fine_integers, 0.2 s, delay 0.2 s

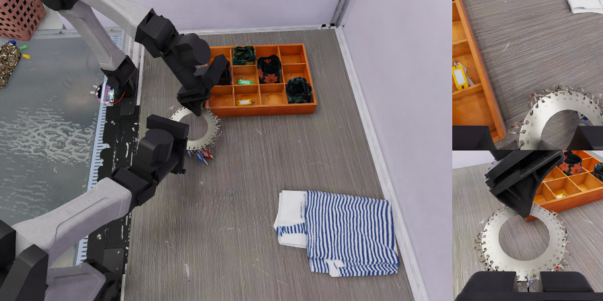R 196 14 84, 34 75 -57, 92 -40 2, 1. L 248 155 88, 46 -32 -83, -40 -91 13, 26. Camera 291 -361 832, 3 45 -89, 100 -7 0
19628,1357,8375,-20152,-13359,-10703,128,24763,15546,8804,27430,-5255,7764,2650

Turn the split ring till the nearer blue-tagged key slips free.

20262,2212,10822,-17049,-11323,-13708,0,24677,15655,8482,27547,-5302,7595,0
